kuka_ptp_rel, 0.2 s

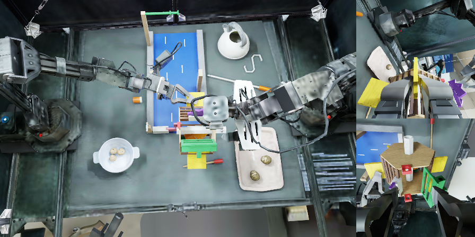R joints 26 -4 -11 -14 84 25, -128 -91 328, 7 40 -91, -100 1 -8, 46. L joints 12 4 38 42 -47 -103, -17 -30 220, -31 -95 -8, -28 1 96, 6. Camera -316 27 970, 32 -1 -95, -6 -100 -1

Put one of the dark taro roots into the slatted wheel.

R: PTP_REL {A1 1.68, A2 -3.77, A3 5.42, A4 -0.30, A5 -2.24, A6 1.56}
R: GRIP(46.7)
L: GRIP(0.0)
